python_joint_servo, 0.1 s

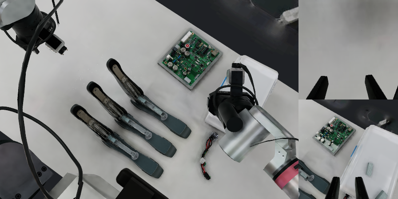R joints -101 -58 87 -102 -58 46 -37, 473 -49 222, 48 31 -82, 54 -84 0, 24. L joints -85 107 -94 -89 -68 -58 2, 298 514 210, 0 0 -100, -100 -1 0, 59. Camera 142 -11 1090, 22 16 -96, 58 -81 0
right.servo_j([-1.756, -1.014, 1.517, -1.788, -1.011, 0.802, -0.640])
right.gripper.move(0.024)
left.servo_j([-1.488, 1.864, -1.644, -1.550, -1.186, -1.011, 0.027])
left.gripper.move(0.059)

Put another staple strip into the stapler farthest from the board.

right.servo_j([-1.715, -0.998, 1.504, -1.715, -0.919, 0.886, -0.432])
right.gripper.move(0.025)
left.gripper.move(0.060)
